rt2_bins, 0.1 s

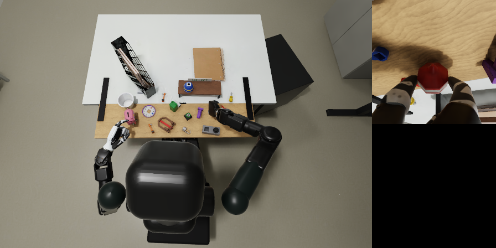R 498 -208 27, 45 -20 -87, 35 94 -4, 41, tips 9 41 211, 14 95 203, -3 55 138, -25 64 135, -47 75 135. L 325 265 176, 35 -78 52, 94 29 -19, 73, tips 4 29 178, 14 148 185, 25 88 133, 47 96 126, 69 107 120. Camera 31 -35 1120, 32 0 -95, 4 -100 1

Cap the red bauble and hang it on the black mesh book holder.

0 130 128 134 128 127 128 255 128 128 128 128 128 128 128 128 128 128 128 128 128 128 128 131 116 129 151 122 119 114 128 128 128 128 128 128 128 128 128 128 128 128 128 128 128
